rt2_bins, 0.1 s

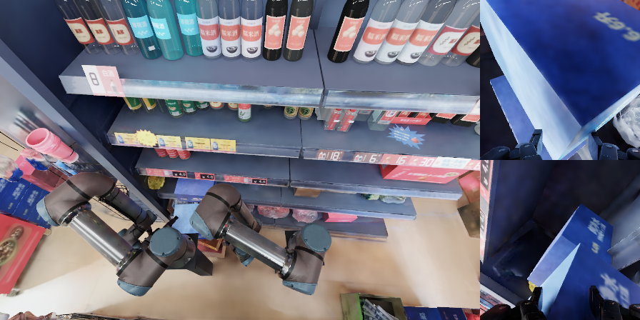R 216 156 -562, 78 62 -4, 32 -46 -83, 55. L 222 419 -561, 79 -42 -44, -14 57 -81, 54. Camera -196 -11 729, 55 1 -83, -2 -100 -2

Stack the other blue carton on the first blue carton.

0 128 127 137 128 128 126 98 129 127 137 127 127 127 98
